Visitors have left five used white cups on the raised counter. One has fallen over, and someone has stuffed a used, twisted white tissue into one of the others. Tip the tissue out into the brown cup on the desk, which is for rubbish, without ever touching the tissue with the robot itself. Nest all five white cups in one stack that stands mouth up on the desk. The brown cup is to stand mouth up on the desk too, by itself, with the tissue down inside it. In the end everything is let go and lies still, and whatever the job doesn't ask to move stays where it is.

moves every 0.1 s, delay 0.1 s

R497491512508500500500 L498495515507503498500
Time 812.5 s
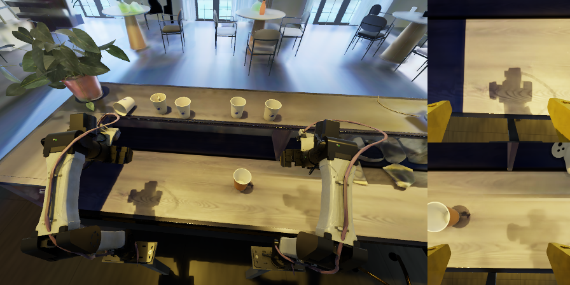C549 R586642349500590544600502496095 L405643353501588548600503494094

R493483524515500499500 L496491530514507497500
R489470543526500498500 L490483551525510495500
R486458555535500498500 L488477567533513494500
R483446565543500498500 L484468578541516494500
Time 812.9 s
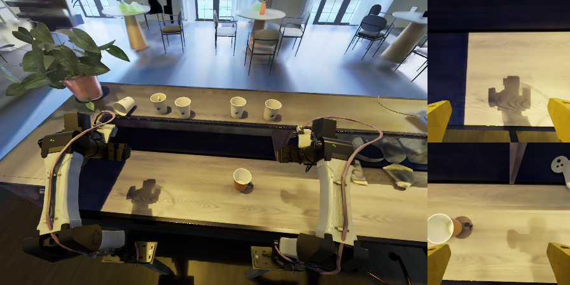C549 R584640356500584555600501498095 L401642360504582558600501492094

R481437571548500498500 L482459584547518494500
R478442576547500499500 L480455581549517494500
R478447579545500499500 L480453578549517494500
R481455569540500500500 L482460568543515494500
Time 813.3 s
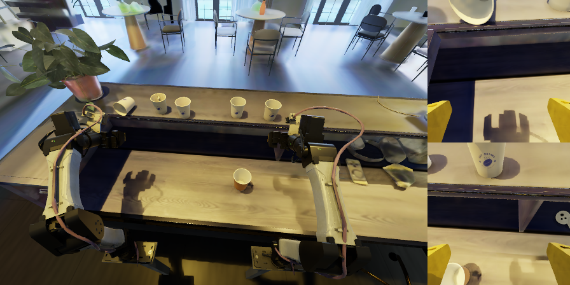C549 R575630375497558581600501503095 L392637382514555582599499483094

R483460560535500500500 L484465559538513495500
R489469539525500500500 L492474541527510497500
R493474522517500500500 L498480526518507498500
R497478510511500500500 L503482513512506499500
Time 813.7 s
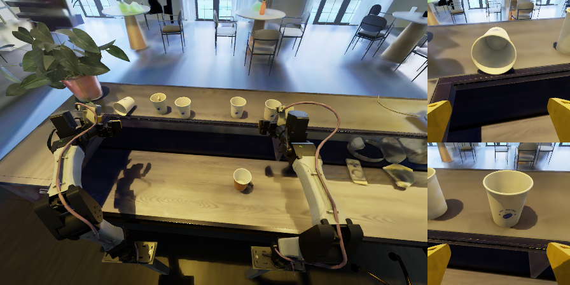C549 R569626391495536593600500506095 L385633399524529593597500475094

R499484505508500501500 L504486506508504500500
R499489503505500501500 L503491504505503500500
R499492503504500501500 L502495503504503500500
R499493502503500501500 L502495503503503500500
